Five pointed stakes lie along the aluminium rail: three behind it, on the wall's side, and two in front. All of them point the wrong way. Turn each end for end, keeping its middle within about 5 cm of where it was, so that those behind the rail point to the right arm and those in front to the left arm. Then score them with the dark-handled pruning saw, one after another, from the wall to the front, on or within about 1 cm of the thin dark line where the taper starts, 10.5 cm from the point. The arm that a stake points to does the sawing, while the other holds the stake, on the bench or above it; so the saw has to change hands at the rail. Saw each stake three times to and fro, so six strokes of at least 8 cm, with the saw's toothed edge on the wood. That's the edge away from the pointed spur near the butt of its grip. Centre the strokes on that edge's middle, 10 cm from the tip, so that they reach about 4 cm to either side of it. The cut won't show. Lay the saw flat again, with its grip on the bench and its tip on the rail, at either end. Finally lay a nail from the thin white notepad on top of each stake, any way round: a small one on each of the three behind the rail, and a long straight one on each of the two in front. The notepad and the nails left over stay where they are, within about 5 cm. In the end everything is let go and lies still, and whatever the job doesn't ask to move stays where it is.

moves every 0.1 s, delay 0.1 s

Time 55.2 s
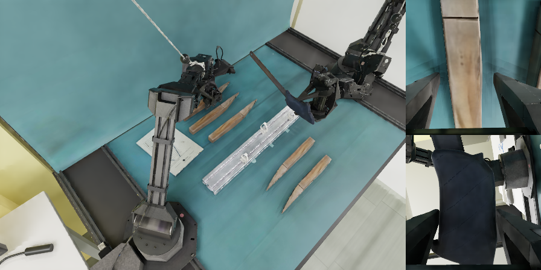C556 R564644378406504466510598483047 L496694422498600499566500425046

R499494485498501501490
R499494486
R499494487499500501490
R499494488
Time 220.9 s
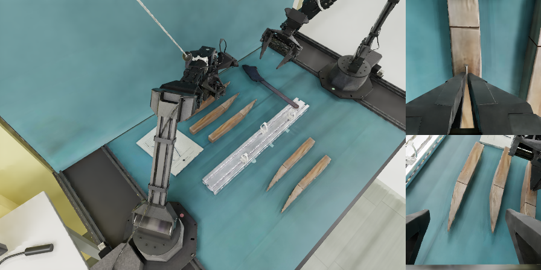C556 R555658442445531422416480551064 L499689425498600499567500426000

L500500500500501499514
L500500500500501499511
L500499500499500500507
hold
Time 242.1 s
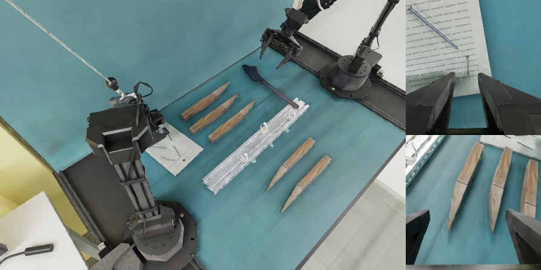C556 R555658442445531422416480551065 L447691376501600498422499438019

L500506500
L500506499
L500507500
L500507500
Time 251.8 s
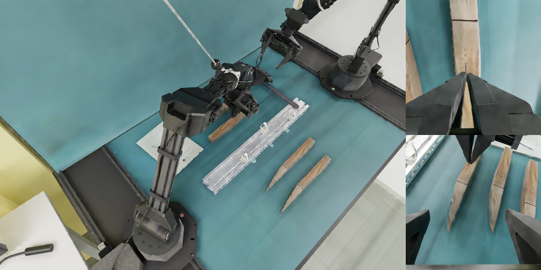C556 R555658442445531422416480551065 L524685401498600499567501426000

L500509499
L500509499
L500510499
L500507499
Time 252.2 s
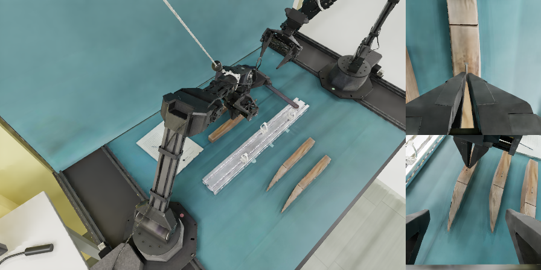C556 R555658442445531422416480551065 L524688400498600499567501426000

L500504499
L500502500
L500502499
hold
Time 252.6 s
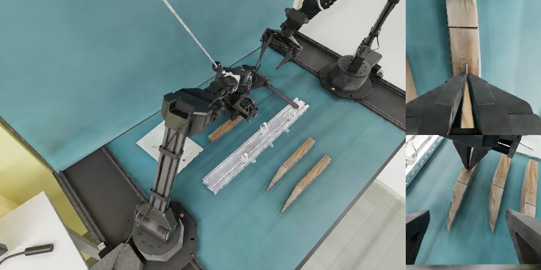C556 R555658442445531422416480551065 L524689400498600499567501426000

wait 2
L500500500500500500514
L500500500500500500511
L500499500500500500507
hold
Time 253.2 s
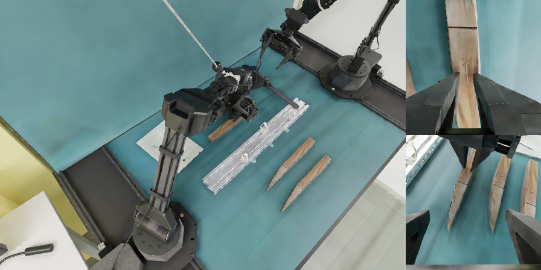C556 R555658442445531422416480551065 L524689400498600499567501426011

L500496500
L500493500
L500486501
L500480501
L494475501501504500500
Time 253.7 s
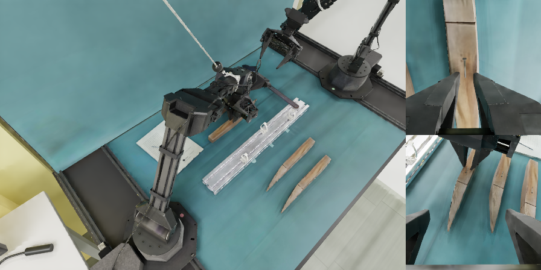C556 R555658442445531422416480551065 L524689399497600497567500426011

L487472499501507499500
L476476495501511499500
L464483492500514499500
L465489493500511499500
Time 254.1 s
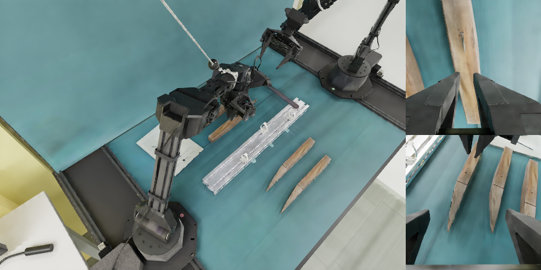C556 R555658442445531422416480551065 L520683397496600496558499419011

L464490493500511499500
L463491490500513499500
L465492490499512499500
L462492490499511499500
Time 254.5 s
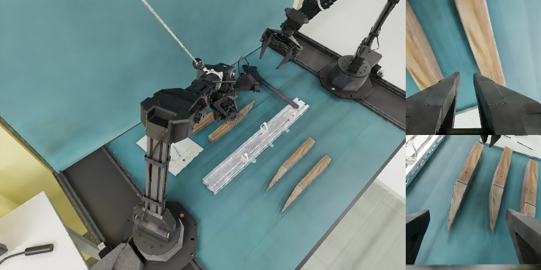C556 R555658442445531422416480551065 L508681393496600495544497410011

L460493489500512499500
L461493489500512499500
L460494489500512499500
L460494487500512498500
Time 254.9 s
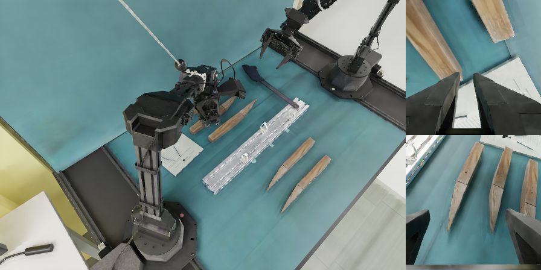C556 R555658442445531422416480551065 L496679388496600494528495404011

L459495487500512498500
L459495487501511498500
L459495486501511499500
L459495486501510499500
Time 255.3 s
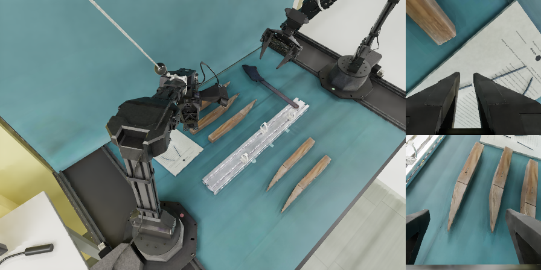C556 R555658442445531422416480551065 L482678384497600494512495401011

L459496486501510499500
L458497486502510499500
L459498485502509499500
L462501486501508499500
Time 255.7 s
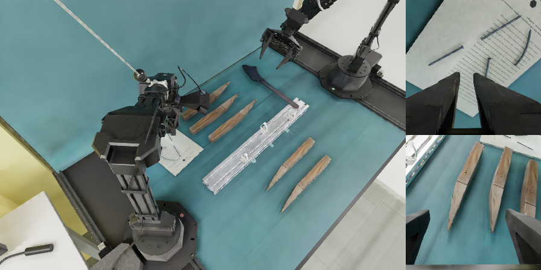C556 R555658442445531422416480551065 L469676379498600496497496400011

L468503488501506499500
L473505490501505499500
L482504492500503499500
L489508495
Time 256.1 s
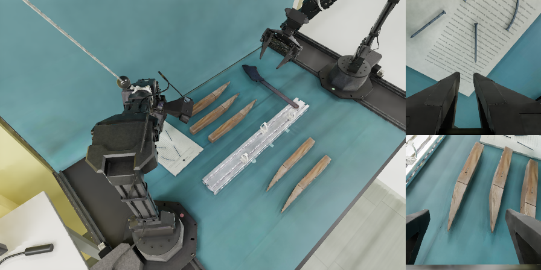C556 R555658442445531422416480551065 L458677375499600499488498401011

L494511497
L496513497500500500500
L496514497
L496513497
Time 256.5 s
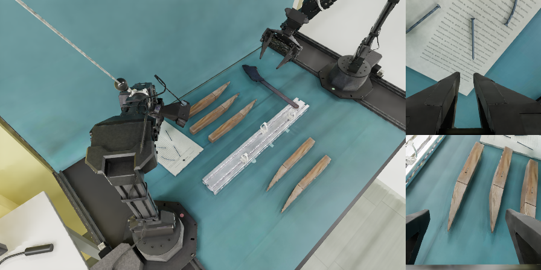C556 R555658442445531422416480551065 L457679375499600500487500401011

L496510497
L496510497
L497512497
L497512497
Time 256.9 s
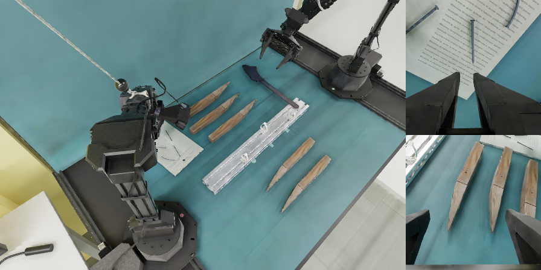C556 R555658442445531422416480551065 L457681375499600501487500401011

L497509497
L497506497
L497505497
L497505497
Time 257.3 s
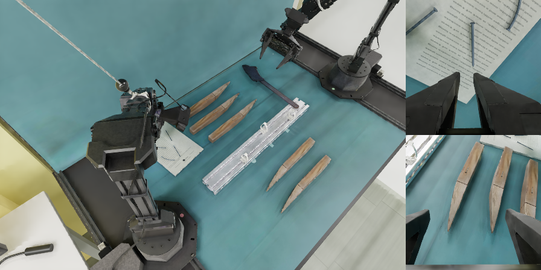C556 R555658442445531422416480551065 L457683375499600500487500401011

L498504498
L499502499
hold
hold
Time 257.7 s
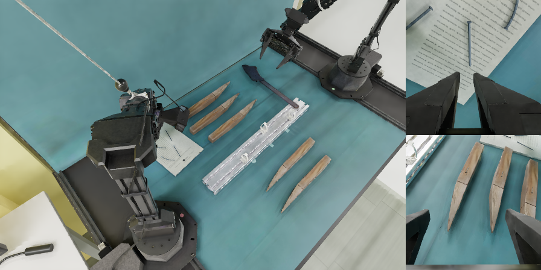C556 R555658442445531422416480551065 L456684374499600499487499401011

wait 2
L503507499500500499509
L506514498500500499509
L505512499500500500505
L505512500
L505512500
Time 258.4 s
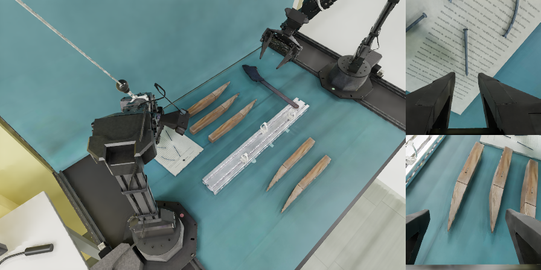C556 R555658442445531422416480551065 L456688373500600498488498401019

L506512500
L506510501
L505509500
L504506501
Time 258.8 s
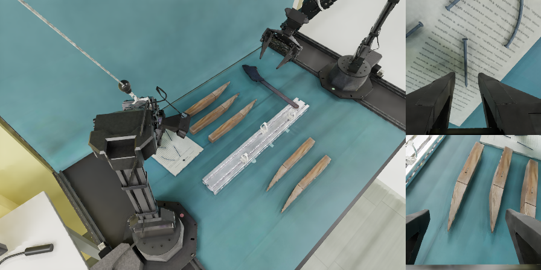C556 R555658442445531422416480551065 L457691373500600498488498401019

L504506501
L504507500
L505508500
L504505501
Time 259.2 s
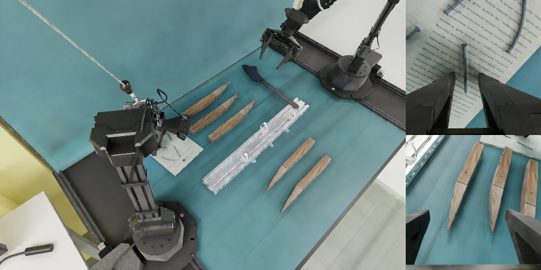C556 R555658442445531422416480551065 L457694373500600498488498401019

L504503501
L504502501
L504502501
L504502501
L504502501
L504502501
L504502501
L504502501
L504502501
L504502501
L504502501
L504502501
L504502501
L504502501500500500481
L504502501500500500481
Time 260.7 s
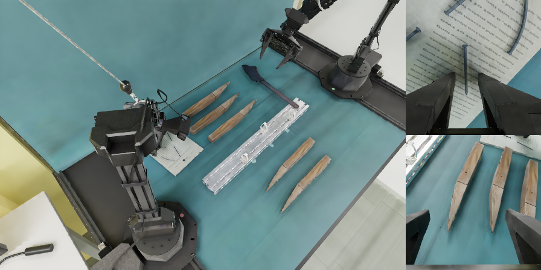C556 R555658442445531422416480551065 L457694373500600499488499401014

L504503498499500500492
L504503498
L504502499
L503502499
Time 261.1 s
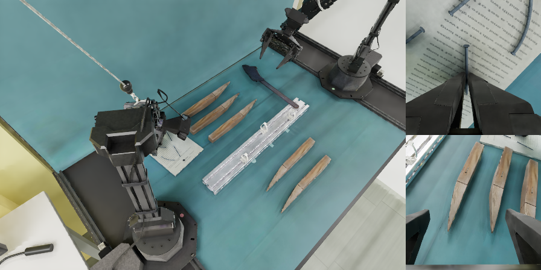C556 R555658442445531422416480551065 L457694374499600500488500401001

L503491499
L503480499
L503471500
L502464505
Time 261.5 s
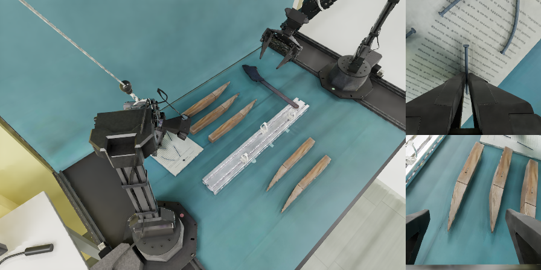C556 R555658442445531422416480551065 L457692372500600496488496401001

L502474506
L502485507
L502492507
L502493507
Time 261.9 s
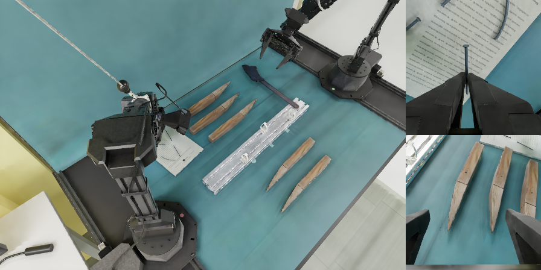C556 R555658442445531422416480551065 L457686371500600496488496401001

L502493507
L502493507
L502495504
L501497503
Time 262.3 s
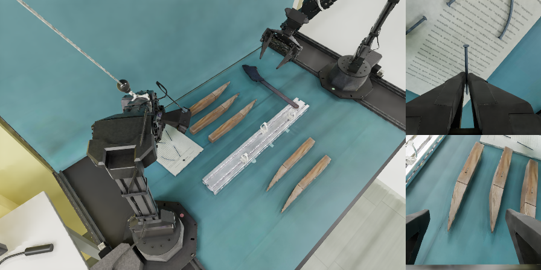C556 R555658442445531422416480551065 L458685373499600498488498401001

L501498501
L500499501
hold
hold
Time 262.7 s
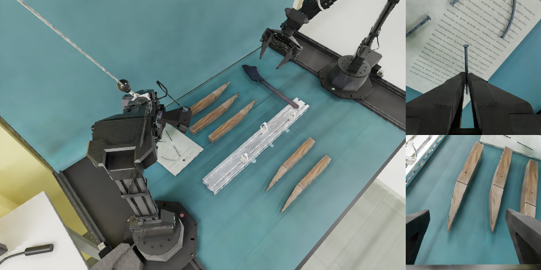C556 R555658442445531422416480551065 L458684373499600499488498401001

hold
L507498499500499500499
L514496498500498500499
L526492496500497500499
L534490494500496500499
L535490492500496500499
